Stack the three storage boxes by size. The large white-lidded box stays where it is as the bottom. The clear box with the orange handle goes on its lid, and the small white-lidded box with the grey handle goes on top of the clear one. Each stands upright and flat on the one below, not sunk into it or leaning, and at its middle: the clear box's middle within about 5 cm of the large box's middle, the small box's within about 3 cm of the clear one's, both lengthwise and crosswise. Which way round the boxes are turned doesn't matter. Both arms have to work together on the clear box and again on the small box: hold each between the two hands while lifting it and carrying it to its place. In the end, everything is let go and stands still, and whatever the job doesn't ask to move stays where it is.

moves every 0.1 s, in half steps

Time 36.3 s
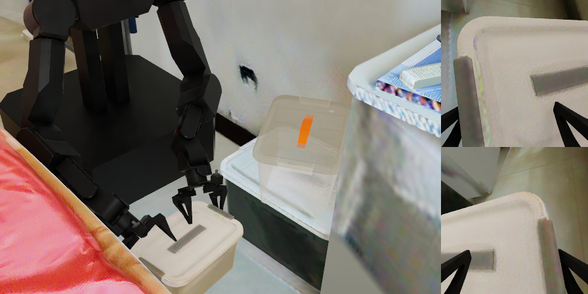C536 R466761490573563471439539431100e373717553 L492766529522572435422473444100e494719633

R528504538501490496500 L455472479493508505500
R526506537501490498500 L453472477493510505500
R525506538501492498500 L453472477492510503500
R526506537501492498500 L456470477492508503500
R528504538503490497500 L456472477492508503500
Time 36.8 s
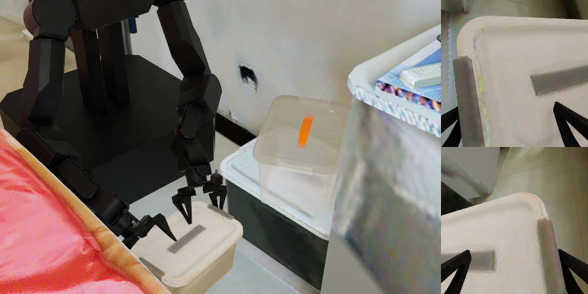C536 R466761490573562471439539431100e372717553 L491766529521573435422472444100e494719633

R528504538501490498500 L456472477492508503500
R526474537503490497500 L456442477490506505500
R528444538503488497500 L455412476489504506500
R530402529498488493500 L457370470485506505500
R530380526495488493500 L461340463480506504500
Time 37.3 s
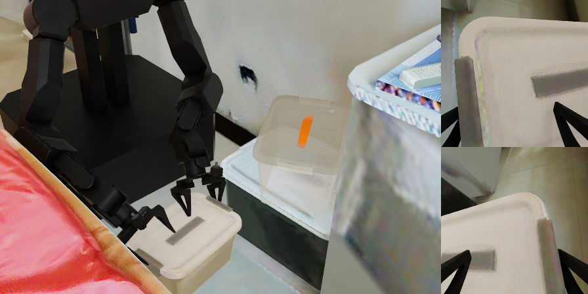C536 R466755491571565474439540432100e371717553 L491760530521575437424471441100e495718632

R533372526495488490500 L465328461479504503500
R540360524495486490500 L460334467480504504500
R541360526495486490500 L457344473480504504500
R543362530495486490500 L457346476483506504500
R542366534494486492500 L460348478483506504500
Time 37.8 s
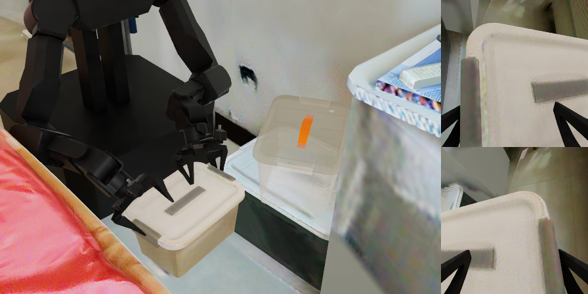C536 R466725490572565475440541431100e370710547 L493727527525571434430466437100e502707626

R542368537494484492500e533482484 L463342478480506501500
R545368540497484492500e540480482 L462346483482506503500
R549372541497486492500 L464350487483506504500
R557374545495484493500 L471352488485504502500
R561374549495484493500 L474354490485504502500
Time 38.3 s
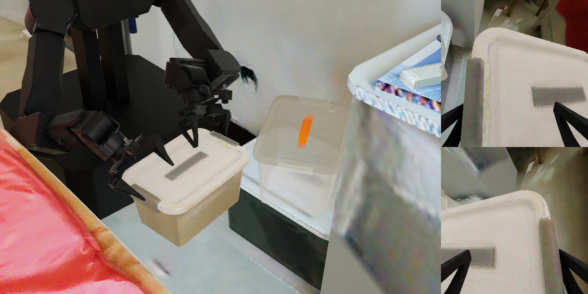C536 R468697489573564477442542431100e376701540 L496698527527567431435459435100e508691619

R567378554495484493500 L481356494482502503500
R572384558497482495500e552438468 L487362499483502504500
R582390561495480496500e555430468 L493368502485502505500
R583394563496480499500 L497366503483504504500
R590406564498482499500 L500374506482504505500
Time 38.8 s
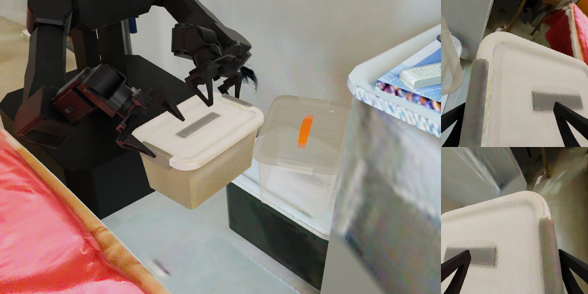C536 R476668491576561477444543429101e385685533 L505671529531561428442452434100e515674618

R606416570501480498500 L515386513483500507500e514454502
R620428579500480500500e586424490 L527402521484500510500
R626434581500480500500e585418495 L534410522482498508500
R617454585497478503500 L528434522485500508500
R614470582499482502500 L523446520486502507500
